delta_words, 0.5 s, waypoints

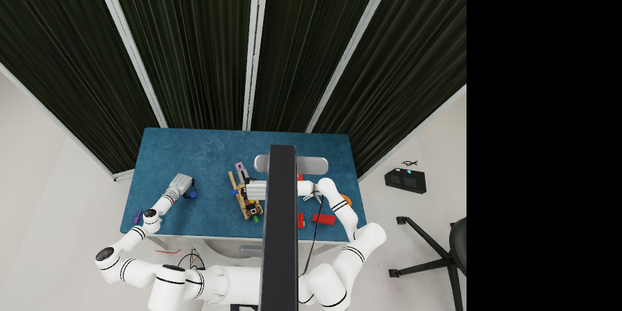R 83 1031 403, -22 81 55, -94 -2 -34, 64, tips -9 61 134, -8 143 141, -15 90 84, -33 89 79, -52 94 76. L -206 1201 446, 24 97 -7, 27 0 96, 55, tips -7 56 137, -6 131 145, 5 84 86, 23 85 82, 42 91 79. Camera 1268, 1 88 48, 100 -1 0

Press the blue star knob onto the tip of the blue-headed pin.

R right 0 tipaway 0 open 7t500500500i500500500r500500500 L left 1 down 9 near 1 tipaway 0 open 8t500500500i500500500m500500500r500500500
